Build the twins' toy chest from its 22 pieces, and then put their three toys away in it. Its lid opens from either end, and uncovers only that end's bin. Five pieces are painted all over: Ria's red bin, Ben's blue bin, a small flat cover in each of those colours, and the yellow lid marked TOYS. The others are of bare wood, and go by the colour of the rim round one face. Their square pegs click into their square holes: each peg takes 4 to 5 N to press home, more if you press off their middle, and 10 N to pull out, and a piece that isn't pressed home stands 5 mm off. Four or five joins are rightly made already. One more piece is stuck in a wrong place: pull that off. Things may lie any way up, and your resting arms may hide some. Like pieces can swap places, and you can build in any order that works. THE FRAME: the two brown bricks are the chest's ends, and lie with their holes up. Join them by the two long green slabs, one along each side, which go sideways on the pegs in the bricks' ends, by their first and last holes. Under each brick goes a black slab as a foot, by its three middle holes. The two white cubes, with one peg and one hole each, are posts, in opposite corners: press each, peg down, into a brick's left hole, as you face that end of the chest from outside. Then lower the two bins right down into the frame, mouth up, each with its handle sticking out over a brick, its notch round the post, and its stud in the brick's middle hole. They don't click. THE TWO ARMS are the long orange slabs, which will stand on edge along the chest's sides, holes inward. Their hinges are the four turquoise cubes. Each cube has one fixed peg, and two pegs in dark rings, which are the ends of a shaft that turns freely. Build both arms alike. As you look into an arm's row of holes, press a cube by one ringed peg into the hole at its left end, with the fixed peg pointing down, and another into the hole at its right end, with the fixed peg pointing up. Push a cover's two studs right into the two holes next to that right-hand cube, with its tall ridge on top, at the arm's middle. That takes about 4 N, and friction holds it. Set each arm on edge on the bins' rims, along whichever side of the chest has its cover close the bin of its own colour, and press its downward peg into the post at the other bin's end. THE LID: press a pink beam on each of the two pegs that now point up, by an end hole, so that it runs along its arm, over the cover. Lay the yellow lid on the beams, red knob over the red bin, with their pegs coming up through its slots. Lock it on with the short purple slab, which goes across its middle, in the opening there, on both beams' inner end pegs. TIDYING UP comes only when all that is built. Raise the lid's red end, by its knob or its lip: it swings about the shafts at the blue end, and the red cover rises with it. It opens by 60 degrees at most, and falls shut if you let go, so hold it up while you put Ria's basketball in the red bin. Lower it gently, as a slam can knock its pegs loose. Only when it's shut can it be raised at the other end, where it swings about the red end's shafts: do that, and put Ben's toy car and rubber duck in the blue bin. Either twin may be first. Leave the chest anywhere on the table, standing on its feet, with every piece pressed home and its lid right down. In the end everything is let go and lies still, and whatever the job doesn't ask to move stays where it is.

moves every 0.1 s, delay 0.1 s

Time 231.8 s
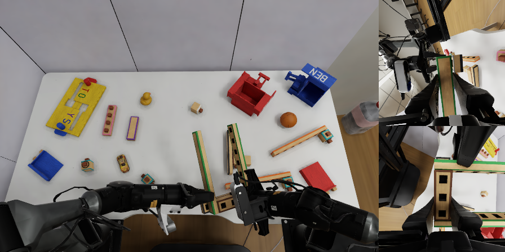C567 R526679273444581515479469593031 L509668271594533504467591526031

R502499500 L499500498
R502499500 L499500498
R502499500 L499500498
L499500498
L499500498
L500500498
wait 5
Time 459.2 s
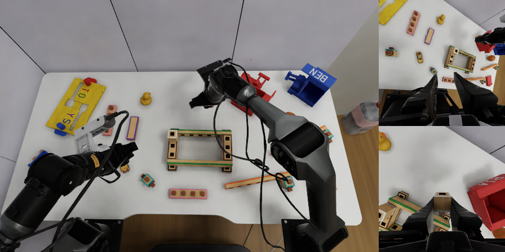C567 R512691354486596523592504540031 L449656298522589539588465532038

R512470491507522508490
R512472490506522508490
R512474489506522509490
R513479487505522508490
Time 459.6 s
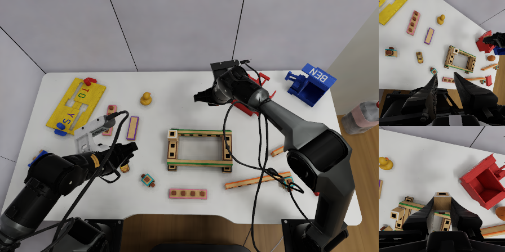C567 R516682351487594531599509515031 L449656298522589539588465532038

R515483486505522508490
R516490484504522508490
R517495482503522508490
R518504479501523507490
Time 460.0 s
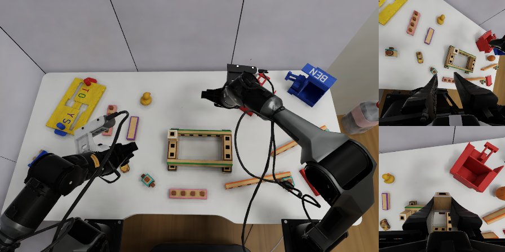C567 R522678346490592537598516488031 L449656298522589539588465532038

R519510477500523506490
R520518476499521504490
R520523475498519503490
R515520480498514502490
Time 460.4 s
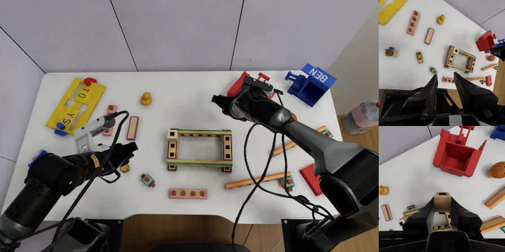C567 R529682338496593537591519462031 L449656298522589539588465532038

R514521479498512501490
R514523478497512500490
R516526476496512500490
R517528474495512499490
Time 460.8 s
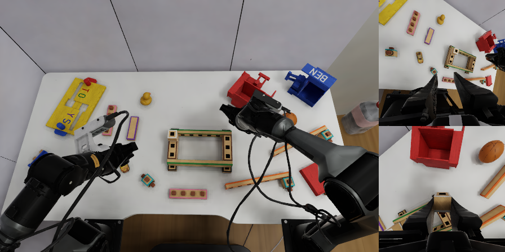C567 R536690331503594533583516447031 L449656298522589539588465532038

R517529473495511498490
R518529473495511497490
R512520482497507498490
R510519483497505498490
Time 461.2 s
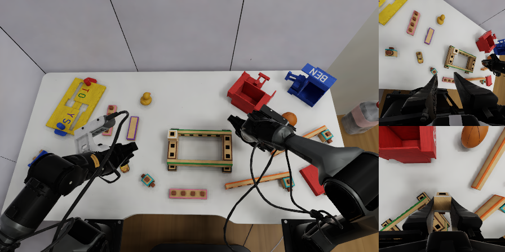C567 R542698323510596526575510434031 L449656298522589539588465532038

R510520483496504498490
R510521481496504497490
R510520482496503497490
R507515487497502498490
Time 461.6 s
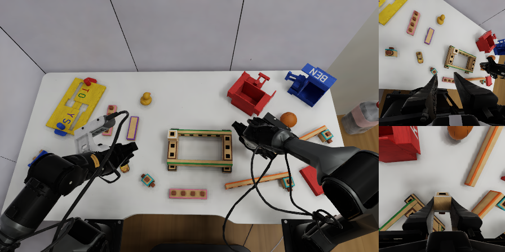C567 R546703318515596522571505429031 L449656298522589539588465532038

R503514491
R501514494
R501514495
R501514495
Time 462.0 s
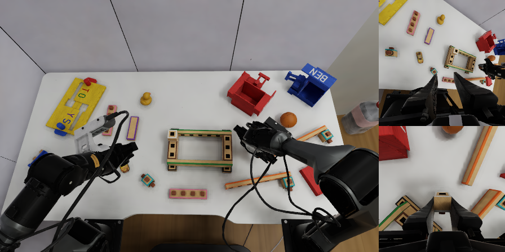C567 R547706316516597520569503428031 L449656298522589539588465532038

R501513495
R501513495499500500490
R501513495
R501510495
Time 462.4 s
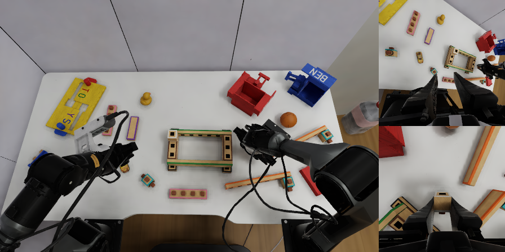C567 R547709316516597520569503428031 L449656298522589539588465532038

R501507496
R501505496
R501505496
R501504496
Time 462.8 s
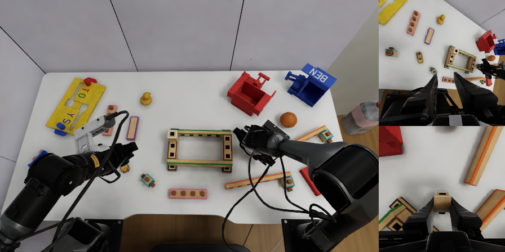C567 R547710316516597520569504428031 L449656298522589539588465532038

R501504496
R501504496
R501504496
R501504496
R501504496
R501503498
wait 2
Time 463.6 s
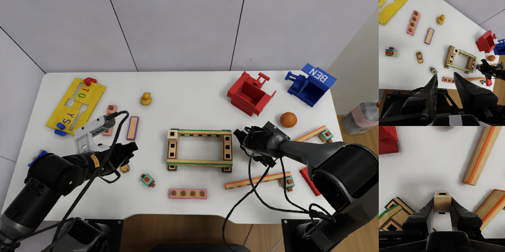C567 R548711315516597520569503428031 L449656298522589539588465532038

hold
hold
hold
R499502498
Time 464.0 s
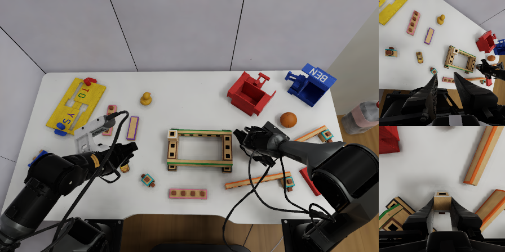C567 R547711315516597520569504428031 L449656298522589539588465532038

R499504498499499500490
R498505498
R497505498498499501490
R497505498
R497506498498500502490
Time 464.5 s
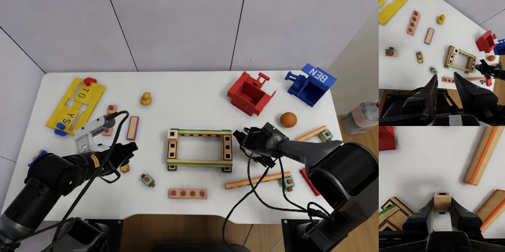C567 R547713314516597519570502429031 L449656298522589539588465532038

R497504499
R498502499
R499501499
hold
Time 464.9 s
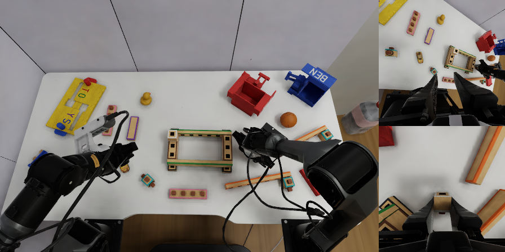C567 R547714314515597518570503429031 L449656298522589539588465532038

hold
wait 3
R499501499500500500526
R499501499500500500526
R499501499500501500521
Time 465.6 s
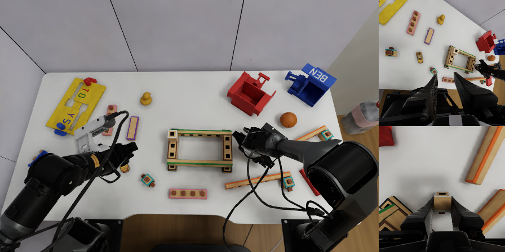C567 R547714314515597518570502429043 L449656298522589539588465532038

hold
hold
hold
hold
R497484498
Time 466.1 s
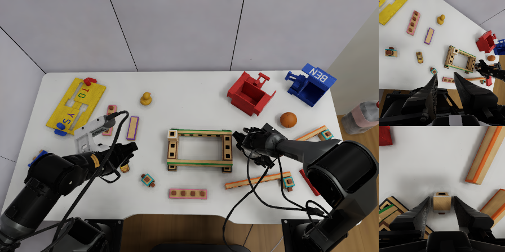C567 R547714314515597518570502429055 L449656298522589539588465532038

R495469496499500501500
R498461499494502504500
R503461503488504507500
R506470505484503511500
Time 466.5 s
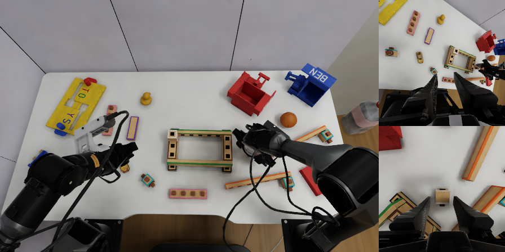C567 R546707314513598515569502428055 L449656298522589539588465532038

R506478503482502514500
R503485501482500516500
R499489499483499518500
R497494498484497519500
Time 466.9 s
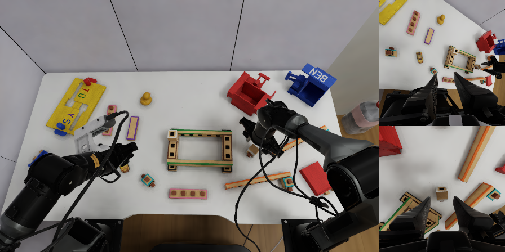C567 R548700315499600496566498425055 L449656298522589539588465532038

R495496498485497520500
R494499498486497521500
R494501497487497521500
R495500497490498515500
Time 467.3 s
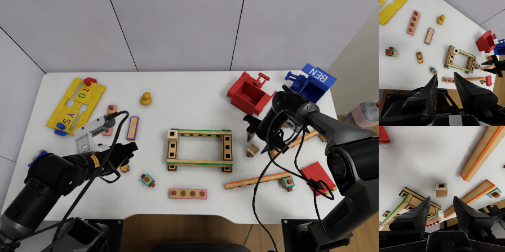C567 R547699315479596479568499426055 L449656298522589539588465532038

R495500497492498513500
R495501498493499512500
R495502497493499512500
R496500499496499508500
